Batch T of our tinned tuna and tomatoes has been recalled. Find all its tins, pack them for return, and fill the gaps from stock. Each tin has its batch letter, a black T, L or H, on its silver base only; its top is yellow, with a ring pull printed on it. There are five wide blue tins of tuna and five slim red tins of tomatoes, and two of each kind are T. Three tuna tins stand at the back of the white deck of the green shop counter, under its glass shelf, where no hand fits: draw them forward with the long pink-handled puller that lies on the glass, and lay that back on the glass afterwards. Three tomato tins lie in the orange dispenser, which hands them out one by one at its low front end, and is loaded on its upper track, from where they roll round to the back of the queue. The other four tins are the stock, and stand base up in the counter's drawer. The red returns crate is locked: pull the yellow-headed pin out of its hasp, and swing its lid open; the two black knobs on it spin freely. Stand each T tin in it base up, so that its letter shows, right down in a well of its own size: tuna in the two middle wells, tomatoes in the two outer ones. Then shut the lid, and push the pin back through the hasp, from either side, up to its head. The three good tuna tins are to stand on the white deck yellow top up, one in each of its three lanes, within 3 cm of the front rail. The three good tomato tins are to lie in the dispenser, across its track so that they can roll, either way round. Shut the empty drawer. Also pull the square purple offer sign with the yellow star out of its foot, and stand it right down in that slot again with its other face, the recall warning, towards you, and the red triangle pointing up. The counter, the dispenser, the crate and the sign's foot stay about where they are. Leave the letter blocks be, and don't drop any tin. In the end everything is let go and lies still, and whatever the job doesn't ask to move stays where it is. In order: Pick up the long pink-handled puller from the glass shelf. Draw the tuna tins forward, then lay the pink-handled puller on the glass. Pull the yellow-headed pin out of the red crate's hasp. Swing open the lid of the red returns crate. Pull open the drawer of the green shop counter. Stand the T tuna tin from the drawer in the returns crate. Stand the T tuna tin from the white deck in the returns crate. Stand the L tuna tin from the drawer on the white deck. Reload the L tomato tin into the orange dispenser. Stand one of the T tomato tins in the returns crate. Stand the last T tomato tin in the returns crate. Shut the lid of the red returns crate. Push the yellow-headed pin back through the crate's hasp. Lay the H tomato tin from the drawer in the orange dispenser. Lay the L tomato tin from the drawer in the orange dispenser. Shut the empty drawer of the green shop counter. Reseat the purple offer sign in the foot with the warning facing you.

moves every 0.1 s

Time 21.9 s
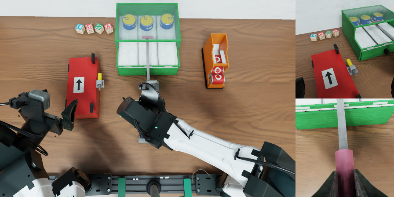C572 R505664303500568574600497503019 L441633292530534589595499468094

R566486530502501495490
R567478529503501496490
R543483542503500496490
R525490555503500495490
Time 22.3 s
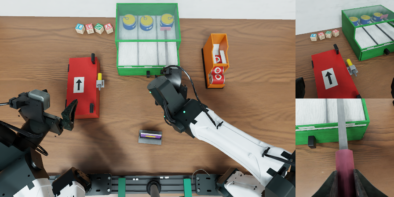C572 R524661316503568573600495501019 L441633292530534589595499468094

R513493559503500495490
R507493558502499496490
R506493549502499498490
R504493545
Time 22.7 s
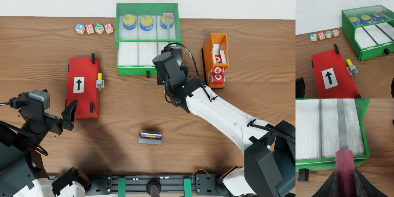C572 R525661332505567574600492500019 L441633292530534589595499468094

R506489541503500499490
R508485540504500499490
R504499518500500499490
R500512497497500499490
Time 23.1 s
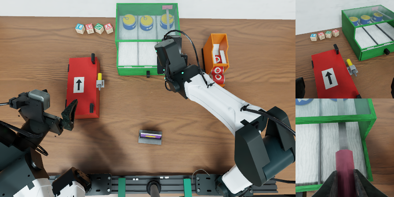C572 R526661343505567574600492501019 L441633292530534589595499468094

R499512492
R502512493
R503512494
R504512494
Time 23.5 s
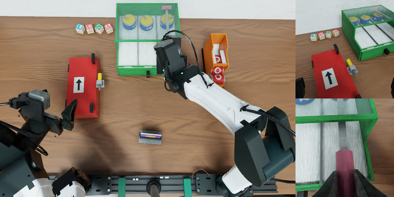C572 R525661342504567574600492502019 L441633292530534589595499468094

R504512494
R504512494
R503510495
R502507497
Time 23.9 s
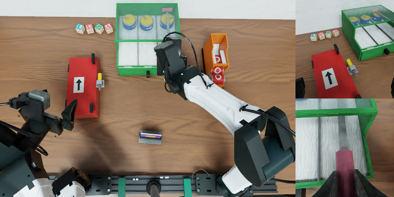C572 R526662341505568573600492501019 L441633292530534589595499468094

R502505498
R502505498
R502505498
R502505498
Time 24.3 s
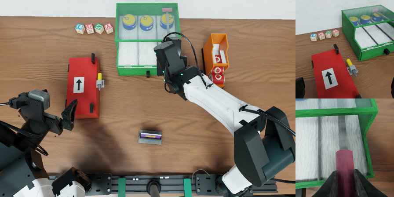C572 R525662341505568573600492501019 L441633292530534589595499468094

R502505498
R502504499
R502504499
R502504499
R502504499
R502504499
R501504499
R501504499
R501504499
R501504499
R500503498
R500503498
R500503499
R500502499
R500502499
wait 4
R504511501504500498490
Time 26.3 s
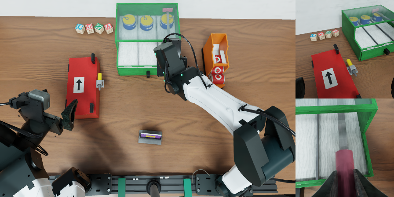C572 R526664341505567574600491500019 L441633292530534589595499468094

R508521502507500495490
R504519500504499497490
R499510498500499501490
R497500499
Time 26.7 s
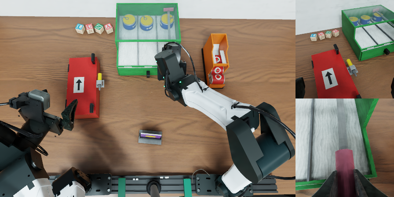C572 R527669341506564576600490500019 L441633292530534589595499468094

R497500499
R497500499
R497500499
R499490490502500502490
R501481481505501502490
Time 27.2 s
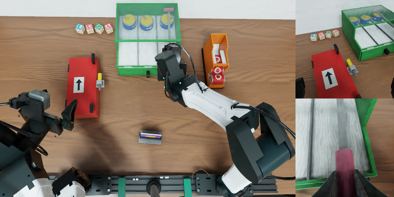C572 R527670339506565576600491499019 L441633292530534589595499468094

R501480465505501502490
R498478456505500503490
R496479450505500503490
R496479449505501503490
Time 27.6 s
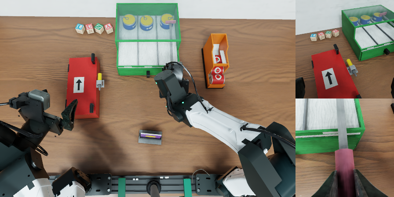C572 R529673321507568573599488501019 L441633292530534589595499468094

R496479449506501503490
R496472455510502506490
R495466463512503507490
R496466469512504508490
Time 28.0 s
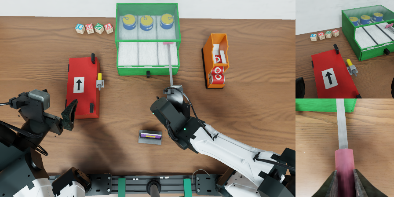C572 R529675301507570571599485505019 L441633292530534589595499468094

R498464478513506507490
R501462483513507507490
R493470496511505508490
R485479505509502510490
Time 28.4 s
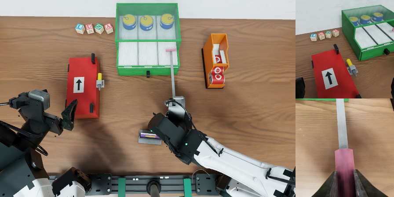C572 R530674293509569571599484503019 L441633292530534589595499468094

R487464509511501514490
R490447507514501517490
R489414517518498521490
R487390528520496523490
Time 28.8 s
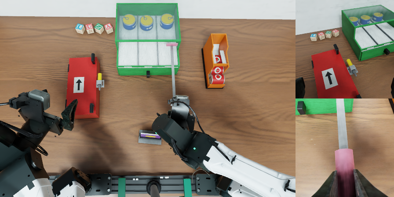C572 R529665293501565576600497502019 L441633292530534589595499468094

R479400549510487511490
R472416566500478500490
R471435575496469493490
R470445576496461493490
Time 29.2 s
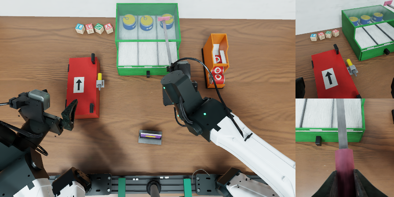C572 R526649311494570571599497512019 L441633292530534589595499468094

R475450577501457496490
R479453579505454499490
R487460582512454501490
R492462586519453504490
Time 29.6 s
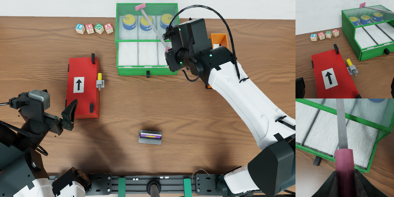C572 R525648340471578556587497549019 L441633292530534589595499468094

R502471581524455506490
R508476577528456506490
R517471565530462504490
R523463559533467503490
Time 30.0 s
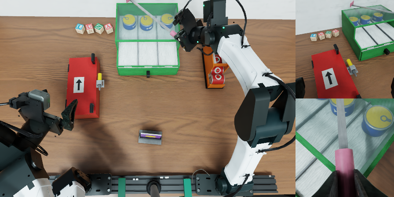C572 R533656364449570550566495575019 L441633292530534589595499468094

R500465530524475505490
R476473505514482506490
R470471497510487505490
R474470499510490504490
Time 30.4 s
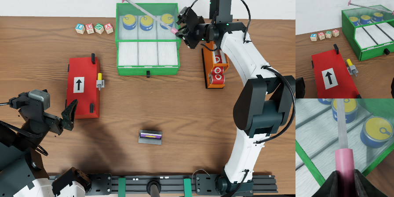C572 R533657367441565547557493582019 L441633292530534589595499468094

R485470503510493503490
R492471505510495503490
R494471506510496502490
R494472506510496502490
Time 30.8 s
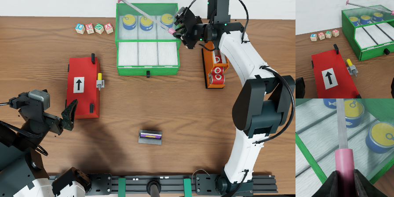C572 R531656367438563546554492584019 L441633292530534589595499468094

R495473505509497502490
R497475505508498501490
R498478504506499501490
R499479504505500501490
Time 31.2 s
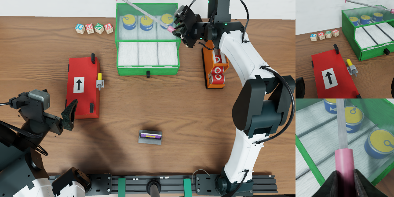C572 R530654367436561547552490585019 L441633292530534589595499468094

R499482502504500501490
R500486501503500500490
R500488500
R500491500
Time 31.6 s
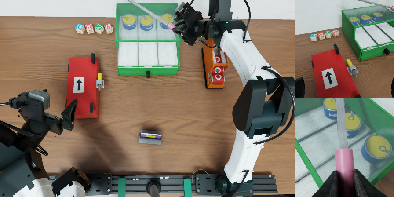C572 R530652368436560548552488585019 L441633292530534589595499468094

R501495499
hold
R501502500
R500503500
R501503500
R501503500
R501503500
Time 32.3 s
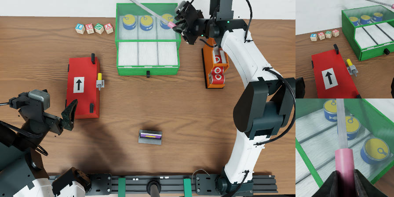C572 R529650368436559549552487584019 L441633292530534589595499468094

R500502500
R500502500
R501502501
R501502501
R500475498506500501490
R499448495512500501490
R486426483506507501490
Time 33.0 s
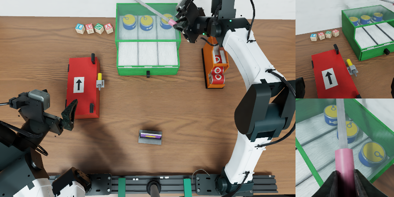C572 R529643367436557551552484584019 L441633292530534589595499468094

R474415472499513500490
R457448466484519498490
R449485466473524497490
R454506462470529495490
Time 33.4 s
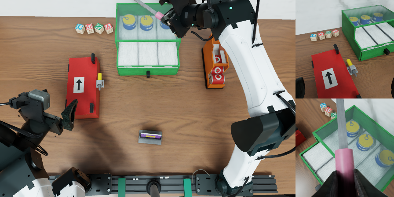C572 R513622351444567548561495579019 L441633292530534589595499468094

R459510462472534494490
R464510459479537493490
R465507457485539492490
R476516447488540489490
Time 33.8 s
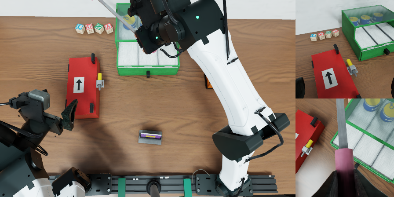C572 R499620333460581542577505563019 L441633292530534589595499468094

R485523441493541487490
R487532445500541490490
R486530449509541493490
R488532454517538497490
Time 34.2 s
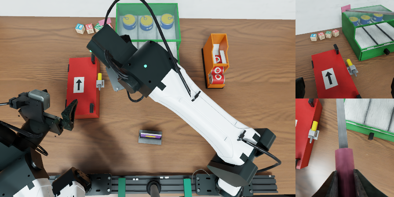C572 R487628309483587546593498538019 L441633292530534589595499468094

R492539455520536498490
R497546457523533500490
R498547460527530503490
R502557475525524501490
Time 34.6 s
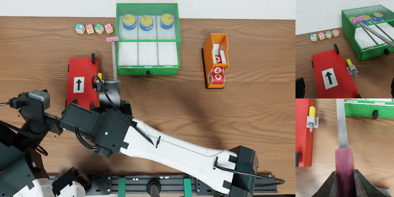C572 R479645287498577564599493512019 L441633292530534589595499468094

R506566490522519498490
R511567513513514495490
R516571527505509491490
R517551523502506491490
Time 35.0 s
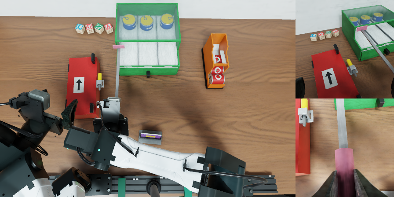C572 R477662288502570571600496500019 L441633292530534589595499468094

R519532516502504490490
R514521507502502491490
R512520504502501492490
R512520504502502492490
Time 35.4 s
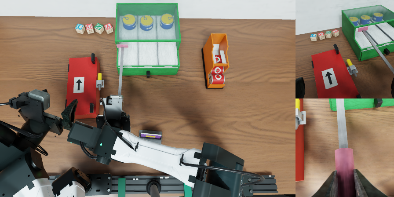C572 R479664290504570571600495499019 L441633292530534589595499468094

R512520504502502492490
R511516505502502493490
R508510504502501495490
R505503504502501498490
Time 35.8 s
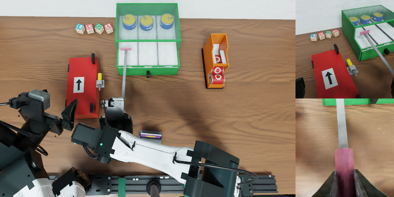C572 R481669290509569571599489498019 L441633292530534589595499468094

R502499503
R501500502
hold
hold
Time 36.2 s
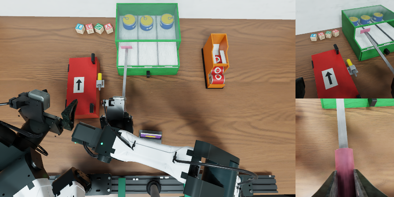C572 R481668291510568572599489498019 L441633292530534589595499468094

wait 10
R514478501500502500490
R528456503500503500490
R522442506504505513490
R505432509509506529490
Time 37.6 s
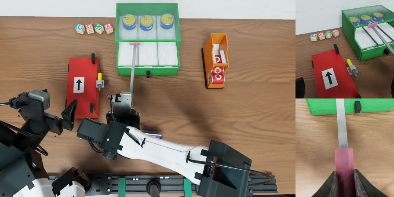C572 R488663292514569571599486495019 L441633292530534589595499468094

R491446509513507540490
R488465509513509544490
R494475509512511543490
R500474510512513543490
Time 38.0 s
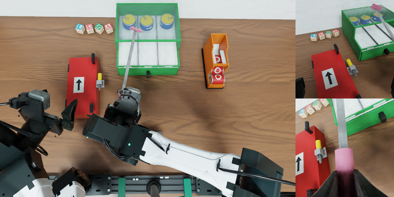C572 R482652297486555583591540489019 L441633292530534589595499468094

R503466509512512546490
R505461507512511548490
R510460504510510548490 L511490505496505493500
R512462502509508548490 L522481509492510485500
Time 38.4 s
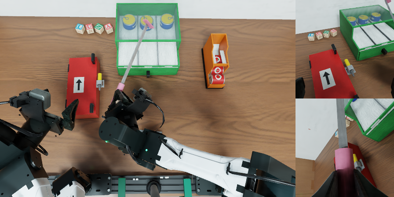C572 R481644300473530591556582490019 L443632293534536587594495466094

R516461500508506548490 L534478516485514474500
R519461499508505548490 L541481518480516466500
R523458496508503548490 L546486519473516462460
R526457494508501548490 L548487518469516461460
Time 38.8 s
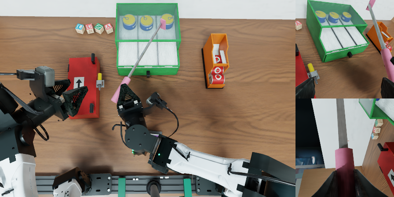C572 R487633300470502595504600499019 L456627299561539569579458455063

R524471496506501539490 L549487517465516463464
R520485499504501531490 L550488516462515464482
R503494494502496518490 L551488515461515468492
R487500488500491507490 L552489514459514470500
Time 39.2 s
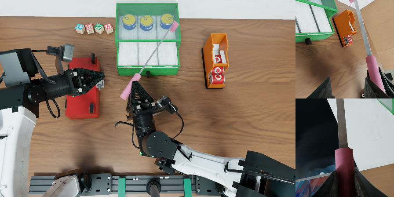C572 R493628300475487596472596505019 L471626305582538544554422467037

R483499488500490502490 L545486511463512475500
R486496490501491502490 L539483507467511479500
R486496490501492501490 L524492502478506485500
R487496490501492501490 L512505499487503490500
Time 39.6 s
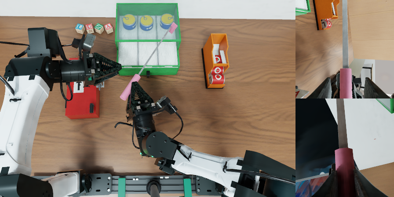C572 R493629300474488596471596504019 L484624309593530521532406492037

R487495491501492501490 L504508497492501494500
R487496491501493501490 L503510495492501496500
R489496493501494501490 L503509496494501497500
R493496495501496501490 L503509496494501497500
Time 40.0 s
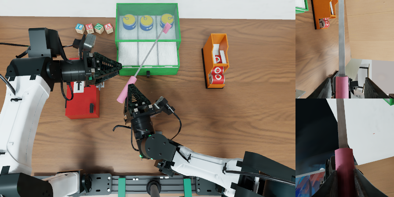C572 R490628298469487594471596503019 L484624309594529520531405494037

R497496498 L502509496495501497500
R499497499 L502509497495501497500
R500497500 L502506498496501498500
R501497500 L502504499
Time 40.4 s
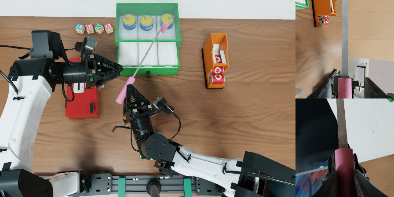C572 R489628297468487594471596503019 L485626308594528519529404498037

R501497500 L501502499
R501497500
R501498500
R501498500
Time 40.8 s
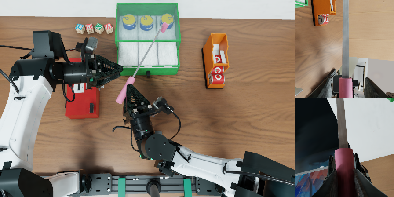C572 R489628297468487594470595503019 L485626308594527518528404498037

hold
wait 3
L510502501502500502500
L520503503503500503500
L525504502501500503500
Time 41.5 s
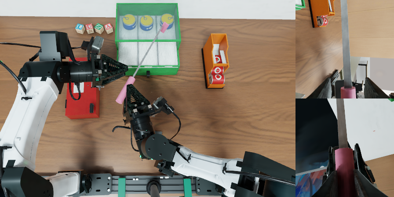C572 R489628297468487594470595503019 L490628309595527517528404493037

L523503502498498503500
L518501504498496503500
L515501505498494504500
L509502503496496502500
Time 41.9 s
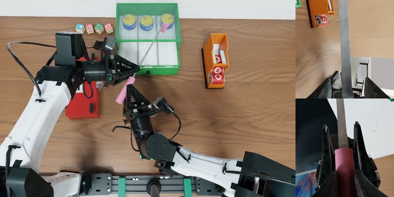C572 R489628297468487594470595503019 L497630310595528516529405494037

L505503500495498500500
L501501501497499499500
hold
hold
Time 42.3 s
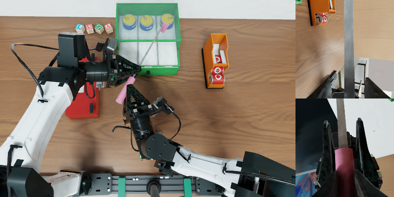C572 R489628297468487594470595503019 L498631310595528516529404498037

hold
L500499501500500500463
L500499501500500500463
L500499501501500500489
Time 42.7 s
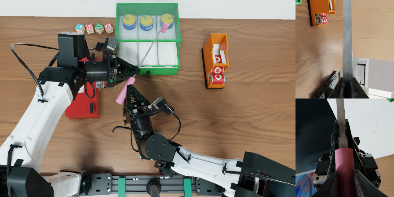C572 R490628297468487594471596503019 L498631311595528516529404498009

R500498501 L500499501500500500492
R500498501 L500500500500500500492
R500498501 L500500501500500500492
R500498501
R500498501
R500498501
R500498501
R500498500
R499498500
R500498500
R500498500
R499498500
R499498500
R499498500
R499498500
R499498500
R499498500500500500526
R499498500500500500526
R500499500500500500520
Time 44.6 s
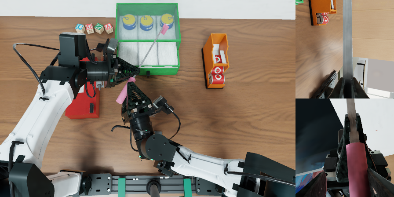C572 R489626297468486594469595504044 L498632311595528515528404499009

R501506500 L500495499
R513504487500503497500 L500494499
R526502474500506496500 L500495499
R535505491503506479500 L499495499
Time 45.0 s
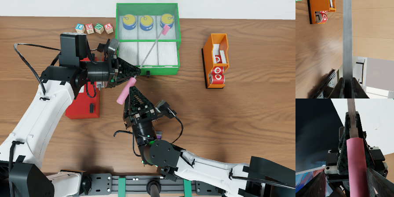C572 R492625293467485593471595505045 L498632310595527514528404500009

R541509518507506462500 L498496501503499501492
R546515537509505450500 L497497501503499501492
R543525540508502442500 L498496500503499501492
R544527535506498439540 L498490495507498510492
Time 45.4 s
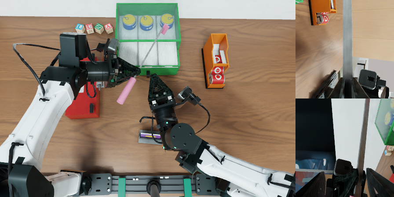C572 R510626305472494596516598511056 L498632310594530515530405501009

R547528531504496438540 L497485491510497520492
R555530525501492439527 L511504493505495533492
R559533520499490439510 L526527496498493542492
R561524513499486444505 L532547497497488549492
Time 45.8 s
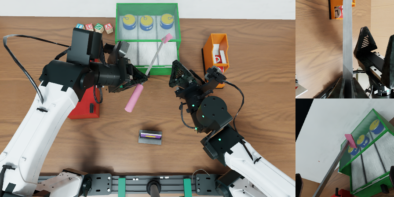C572 R530630315475510596563577509093 L503630304584552515553415499009

R560515508500483447500 L528554502501484553492
R560513498499480452500 L525551507510481553492
R559510491499477456500 L524545512519480553492
R557507479502474461500 L527533516528480549492
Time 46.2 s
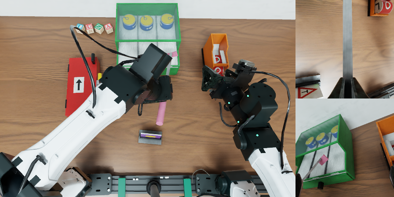C572 R562637316477533592593535510094 L520646298541588525591459497009

R555503471504472464500 L532522520536481545492
R550499462509471470500 L519537522535483537492
R547496459514471475500 L505555521532485531492
R538490460518474479500 L489562528519488521492
